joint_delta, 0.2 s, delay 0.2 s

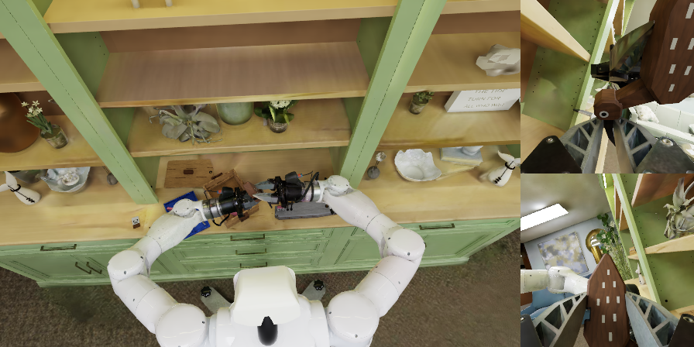R joints -19 -38 -1 -79 99 -6 68, 448 5 315, -1 98 18, 95 7 -30, 40. L joints 23 -42 7 -75 -97 -16 -60, 473 -14 235, 12 -98 13, -95 -8 30, 9. Camera -85 4 1265, 54 -2 -84, -7 -100 -2

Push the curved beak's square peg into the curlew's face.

R500501499501499501499460 L504497500502500491501491
